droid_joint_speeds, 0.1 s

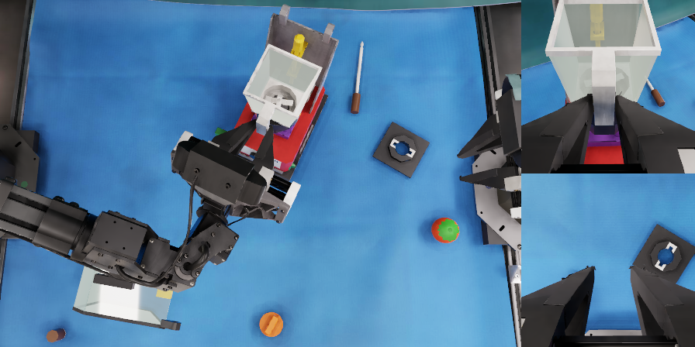R joints 7 -52 49 -3 64 5, -10 -267 225, 0 50 -87, 100 1 0, 24. L joints -23 16 7 71 76 -111, 29 -3 240, 87 -40 -31, -42 -91 0, 14. Camera -153 3 790, 22 -1 -97, 1 -100 1

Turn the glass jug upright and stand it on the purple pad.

[0.00, 0.00, 0.00, 0.00, 0.00, 0.00, 0.63, 0.03, -0.01, 0.09, 0.02, -0.05, -0.09, 1.00]
